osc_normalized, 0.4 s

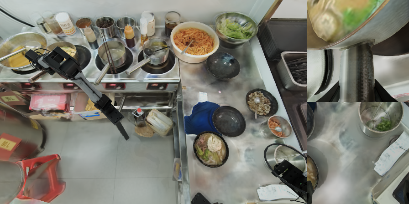R 275 -449 313, 48 -1 -88, 0 -100 1, 98. L -82 894 88, 12 63 -77, 18 -77 -61, 32. Camera -88 -91 965, 31 31 -90, 70 -72 0

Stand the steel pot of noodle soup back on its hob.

[0.000, 0.000, 0.000, 0.000, 0.000, 0.000, -1.00, 0.062, -0.037, -0.062, -0.035, -0.101, -0.032, 1.00]
